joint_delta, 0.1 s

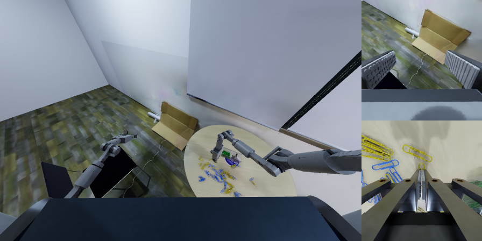R joints -69 90 76 -61 19 80 -24, 447 -308 17, -8 -10 -99, 73 -68 1, 2. L joints 74 103 -93 -80 8 42 -19, 615 426 184, 76 -3 -65, -1 -100 3, 81. Torso joints 307. Base. Camera 59 -2 904, 71 0 -70, -1 -100 -1

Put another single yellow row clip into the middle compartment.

R498497500488500507503498
